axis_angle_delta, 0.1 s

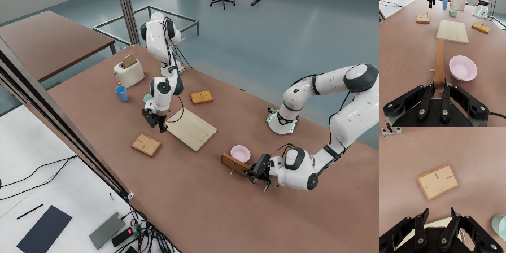R 587 -93 120, 12 -19 -97, -27 -95 15, 66. L 486 489 82, -8 -68 -73, -99 -1 12, 23. Camera 1017 493 1056, -48 -37 -80, -60 80 -1

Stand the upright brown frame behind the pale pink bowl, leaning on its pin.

right position: 2.1 -0.7 0.7; rotation: 0.11 -0.35 -0.93 15.9; gripper: 6.6
left position: 4.3 -0.6 -0.3; rotation: -0.77 0.64 0.10 4.0; gripper: 0.0
